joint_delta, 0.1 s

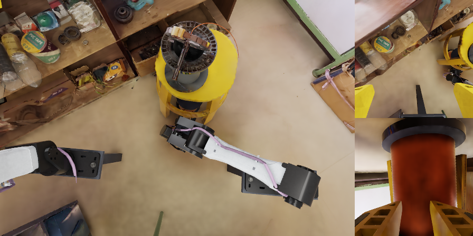R joints 68 207 109 30 64 -112, 264 -52 101, 89 -18 -41, 22 98 4, 33. L joints 13 78 97 -84 6 10, 273 355 785, 43 0 -90, 2 -100 1, 94. Camera 57 -12 1041, 18 2 -98, 9 -100 0

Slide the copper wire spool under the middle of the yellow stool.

R507495502499496510499
